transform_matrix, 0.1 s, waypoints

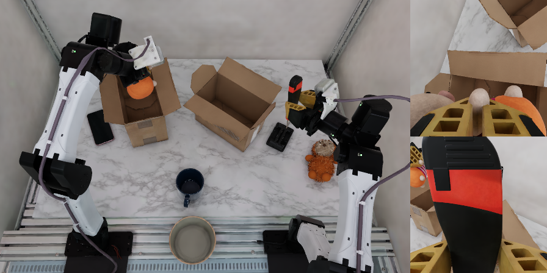R 283 -242 374, 73 67 -17, 68 -73 1, 35. L 421 151 338, 53 -42 -73, -84 -36 -41, 4. Camera -157 6 973, 49 -3 -87, -1 -100 3
right matrix: 0.115 0.678 0.726 0.283 0.123 -0.735 0.667 -0.242 0.986 0.013 -0.168 0.374; gripper: 0.035
left matrix: 0.091 -0.841 0.533 0.421 -0.835 -0.356 -0.419 0.151 0.542 -0.407 -0.735 0.338; gripper: 0.004

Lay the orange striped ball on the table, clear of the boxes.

right matrix: 0.119 0.675 0.728 0.283 0.122 -0.737 0.664 -0.242 0.985 0.010 -0.171 0.374; gripper: 0.000
left matrix: 0.193 -0.785 0.589 0.397 -0.787 -0.482 -0.385 0.163 0.586 -0.389 -0.711 0.352; gripper: 0.000
